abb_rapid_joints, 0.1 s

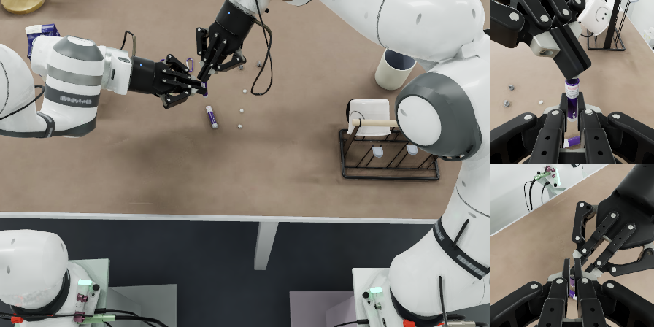R joints 10 25 24 -92 37 99 -116, 424 64 179, -57 49 -66, 66 75 -1, 7. L joints 0 -6 -22 -145 -91 121 135, 422 76 132, 6 -91 -41, -100 -7 0, 12. Camera -146 -27 998, 40 0 -91, 2 -100 1
T_ROB_R: MoveAbsJ [10.5,25.4,23.9,-91.9,37.3,99.1,-115.7], vmax, fine, tool0;
T_ROB_R: g_MoveTo 7.5;
T_ROB_L: MoveAbsJ [0.2,-5.9,-22.4,-145.1,-91.4,120.7,134.5], vmax, fine, tool0;
T_ROB_L: g_MoveTo 12.1;

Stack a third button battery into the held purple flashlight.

T_ROB_R: MoveAbsJ [10.4,25.5,23.9,-91.5,37.2,98.9,-115.6], vmax, fine, tool0;
T_ROB_R: g_MoveTo 0.0;
T_ROB_L: g_MoveTo 0.0;
